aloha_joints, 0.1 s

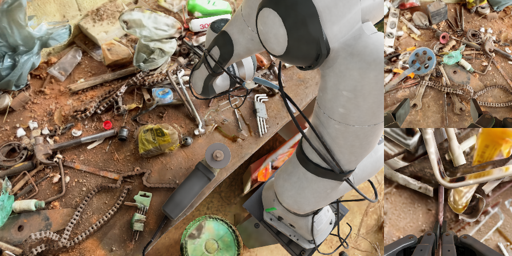R joints -14 20 -1 -147 3 166 45, 425 -432 14, 0 1 -100, -89 -46 0, 8. L joints 9 -63 5 -164 -2 127 10, 345 384 396, 46 0 -89, 4 -100 2, 89. Camera 69 9 970, 30 -28 -91, -68 -73 0
[0.154, -1.106, 0.081, -2.857, -0.035, 2.222, 0.169, 1.00, -0.246, 0.346, -0.009, -2.565, 0.046, 2.901, 0.783, 0.09]

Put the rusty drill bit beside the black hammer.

[0.154, -1.106, 0.081, -2.857, -0.035, 2.222, 0.169, 1.00, -0.223, 0.300, -0.015, -2.598, 0.044, 2.891, 0.809, 0.00]
